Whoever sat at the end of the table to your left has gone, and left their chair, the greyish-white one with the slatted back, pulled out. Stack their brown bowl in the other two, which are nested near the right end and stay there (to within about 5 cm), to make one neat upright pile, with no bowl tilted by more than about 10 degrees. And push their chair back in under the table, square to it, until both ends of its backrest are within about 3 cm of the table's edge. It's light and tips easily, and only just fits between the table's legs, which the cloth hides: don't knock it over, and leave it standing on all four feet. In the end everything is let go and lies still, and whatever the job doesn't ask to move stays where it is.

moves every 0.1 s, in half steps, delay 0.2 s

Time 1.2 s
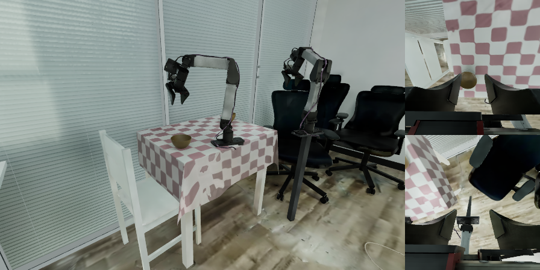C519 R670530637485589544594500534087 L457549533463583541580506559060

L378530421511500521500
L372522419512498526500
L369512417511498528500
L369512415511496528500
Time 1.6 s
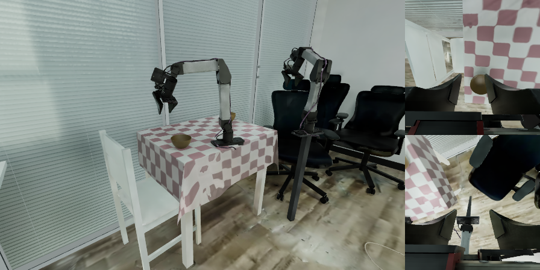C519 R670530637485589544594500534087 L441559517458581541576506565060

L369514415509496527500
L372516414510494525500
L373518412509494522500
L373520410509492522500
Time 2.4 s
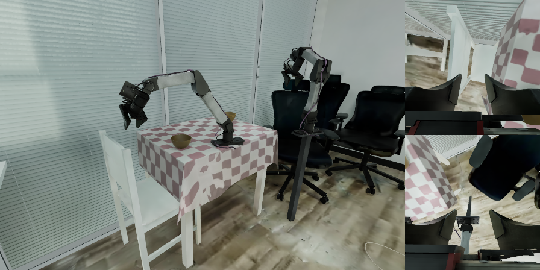C519 R670530637485589544594500534087 L403572485440571537564515576060

L447510465512496509500
L462510477514498503500
L488512493516500497500
L504516506515500493500
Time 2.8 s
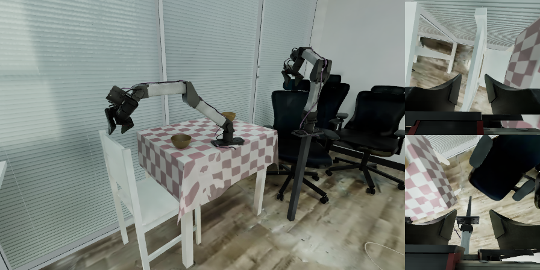C519 R670530637485589544594500534087 L388574474431565533558521579060

L520522514517502489500
L517518513514502490500
L515516512514502492500
L513512511513502494500
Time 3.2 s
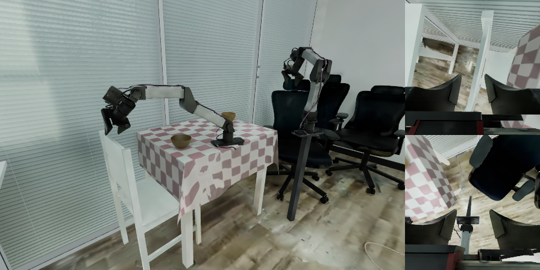C519 R670530637485589544594500534087 L386574473430564533557521579060

L510510508510502495500
L508510507508502496500
L505508504
L503508503
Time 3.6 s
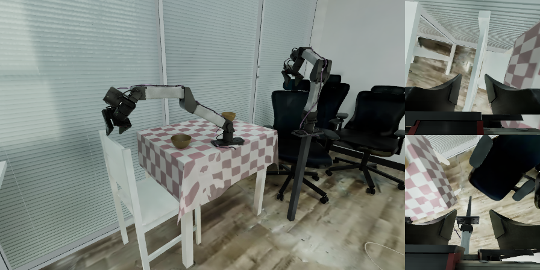C519 R670530637485589544594500534087 L387574474432563536558517580060

L499506502
hold
L497494497
L497494497
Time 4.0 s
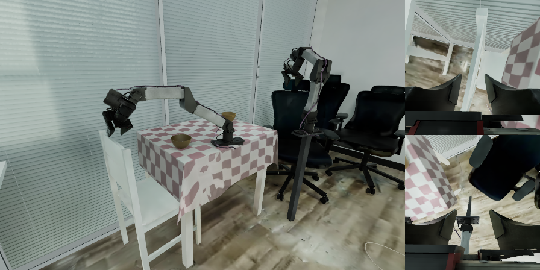C519 R670530637485589544594500534087 L388576475433564538559513580060

L497494497
L496494499
L496494499
L497494497
L496494499
L485522499
L476548502
L469568503498502499500
L466584506
L466578505
L469560508
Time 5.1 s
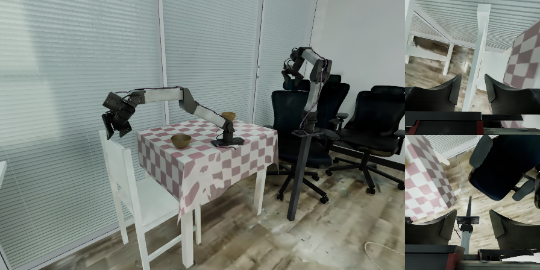C519 R670530637485589544594500534087 L386581474433564538559513580060

L469532508496502505500
L467518509495502507500
L473508509495502507500
L483508513
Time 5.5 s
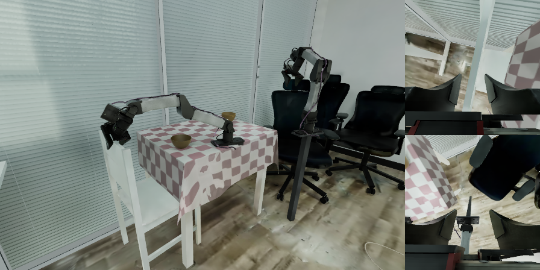C519 R670530637485589544594500534087 L384592473435565539559511580060

L491508514
L489508513
L489508513
L489508513
L491508512
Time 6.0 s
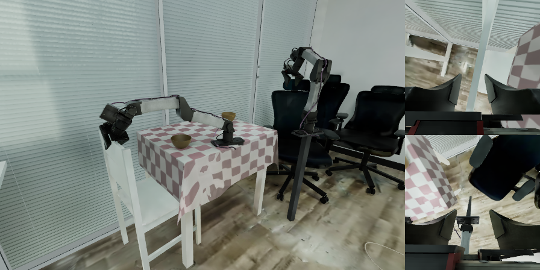C519 R670530637485589544594500534087 L383592473434564539559513580060

L493504506
L496502499
L500504494
L503506492
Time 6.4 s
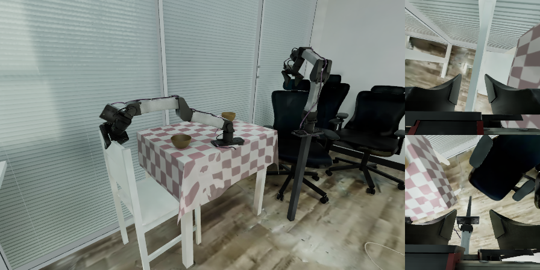C519 R670530637485589544594500534087 L381592475434563540560514579060

L504504495
L504504495
L503504497
L503504497
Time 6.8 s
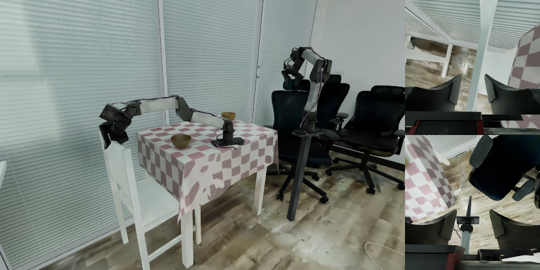C519 R670530637485589544594500534087 L381593475433564539560514579060

L503504499
L503502499
L502504501
L502504501501500498460
L501502503501500498460
L502502501501500498460
L496500494497498501473
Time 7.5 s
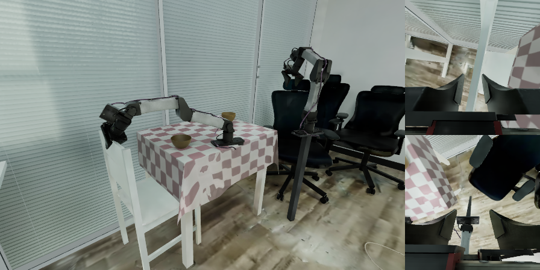C519 R670530637485589544594500534087 L381593476434564539560513579036

L496500492497498501473
L498500495497498501473
L517492511501506498490
L536484528505516493490
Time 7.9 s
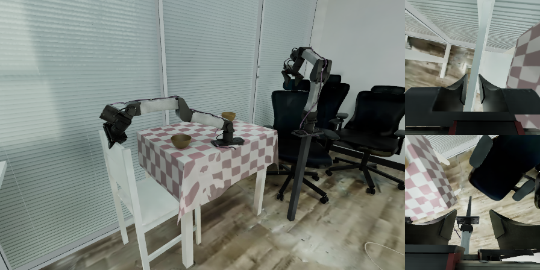C519 R670530637485589544594500534087 L382593476435564540560512579027

L564472551506524489490
L590458574508530484490
L619446593510538480490
L637432615515546478476
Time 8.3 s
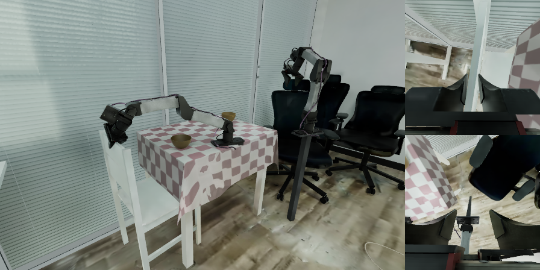C519 R670530637485589544594500534087 L383593476435563542564515575026

L622438626518554475478
L608442634522558474481
L584452636521558478483
L565462637521552484484
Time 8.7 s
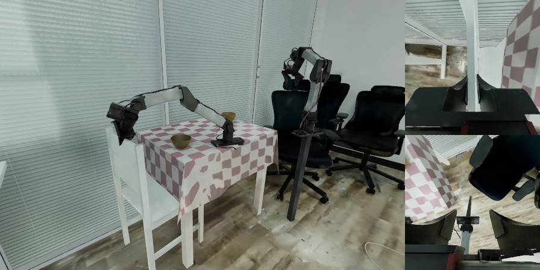C519 R670530637485589544594500534087 L394589480445569547573512568017

L552468641521550489484
L557466645524548487484
L561468635524546487490
L566468616524542487490
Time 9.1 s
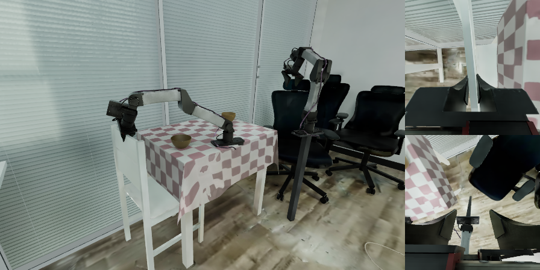C519 R670530637485589544594500534087 L395588489453571553581510558016

L553472588525516486490
L538476565523492483490
L530482539524466481490
L524486522523448479490
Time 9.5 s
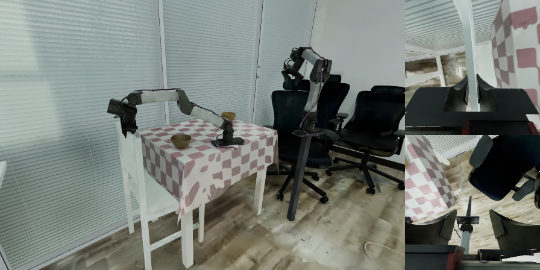C519 R670530637485589544594500534087 L393588499457570557585511551016

L533492502524454477490
L540498485524460475490
L545496487525466479483
L550488504523474483483
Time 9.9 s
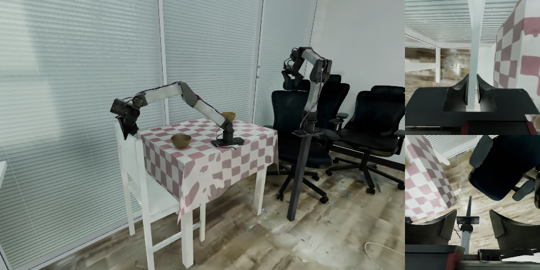C519 R670530637485589544594500534087 L394590494447570549572507569018

L550472533521482489482
L551470536519484490490
L555470535519506490490
L560468535521530491490
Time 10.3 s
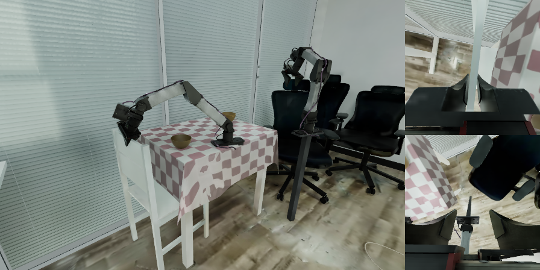C519 R670531637485589544594500534087 L399593485444570543563502578019

L560468550521554491490
L567468561521572491484
L558468585521564491486
L551468604522558493486
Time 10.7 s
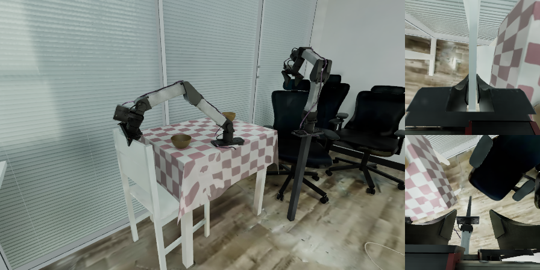C519 R670531637485589544594500534087 L402593484449571549570501571014

L547468620524548494483
L540468641525548495482
L537468652525548495481
L537466665528550493481
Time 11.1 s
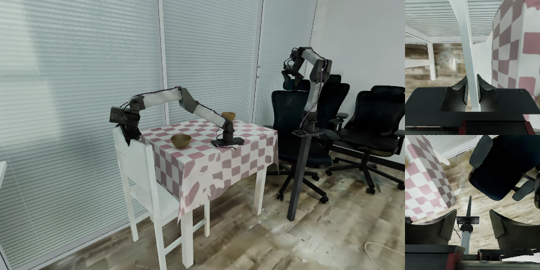C519 R670531637485589544594500534087 L402594485457573553579501562019

L530468667531526490490
L526468659531502490490
L533468636532476488490
L535470618532460488483
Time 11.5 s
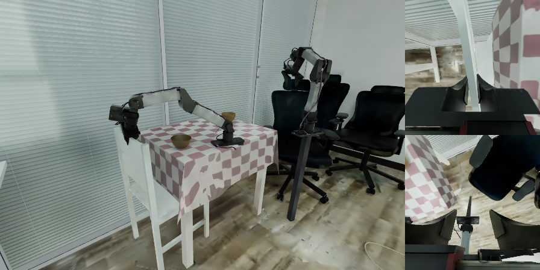C519 R670531637485589544594500534087 L399593491458574552581506558018

L548474588528466487485
L562478563526474486485
L568484553527478484484
L572484548526482486483
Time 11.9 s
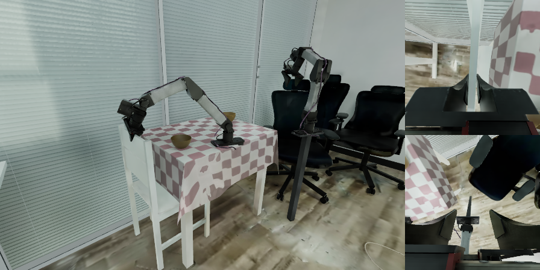C519 R670531637485589544594500534087 L402591497447572546570506571017

L570480554526486486482
L563478562526490488490
L560474569525516490490
L560470573526540493490
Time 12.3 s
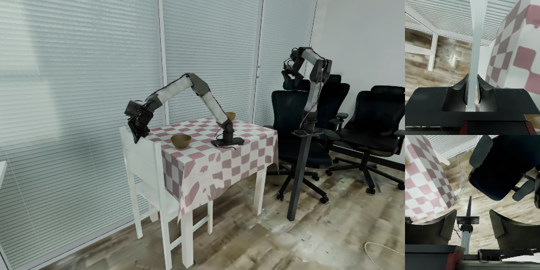C519 R670531637485589544594500534087 L409593491443572540560504580018

L566470582527564491490
L572472587528580489484
L564474598527570491486
L563472619527562491486
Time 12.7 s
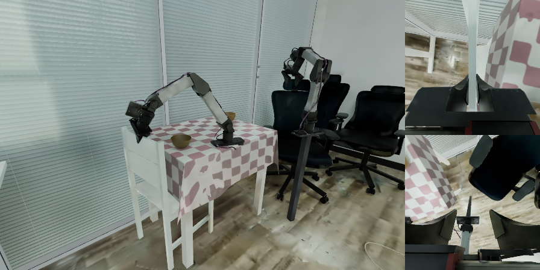C519 R670531637485589544594500534087 L411593492448572546568503573014

L567466642530556488484
L563466653532554488483
L564466650532552488483
L568468638533548487482
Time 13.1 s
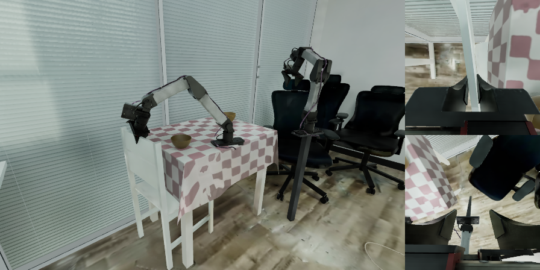C519 R670531637485589544594500534087 L409593495455573551578505562018

L549474597532528488490
L525482558531510492490
L506488530529492496490
L486494516528482500490
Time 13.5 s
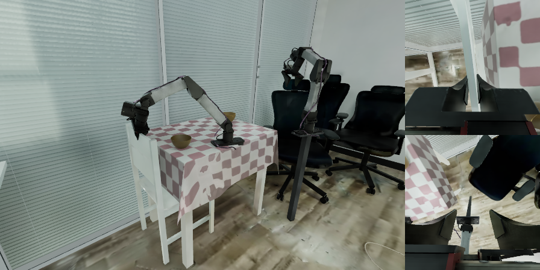C519 R670531637485589544594500534087 L407593506460572556584506553018

L489494513523488502484
L495494513518496504486
L497494514512502507486
L497494514511504506486
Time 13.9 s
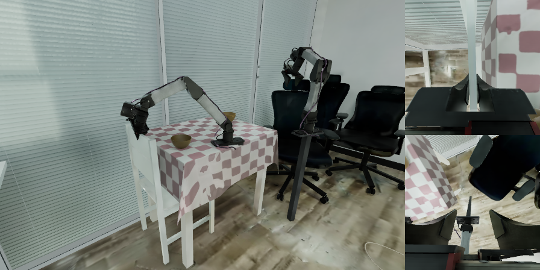C519 R670531637485589544594500534087 L406593508457570558580499561014

L498494512511504506490
L498492512511504506490
L498494512511504506490
L498492512509504505490
L498494512509504505490
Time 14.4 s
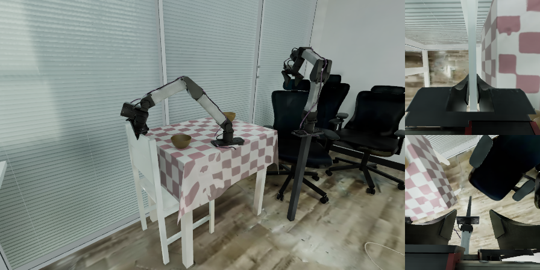C519 R670531637485589544594500534087 L406593508457569558579498561014

L498494512509504505490
L498494512509504505490
L498494512509504505490
L498494512507504505490
L514486526504490500490
L530478541502478494490
L547474545504466489490
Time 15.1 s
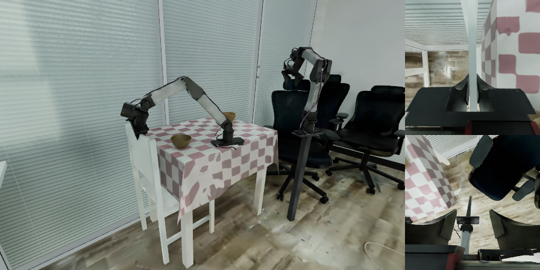C519 R670531637485589544594500534087 L406593508456568559579498561014

L563468555507462481490
L569468549510466478485
L568470547511474481483
L563474543513480483483
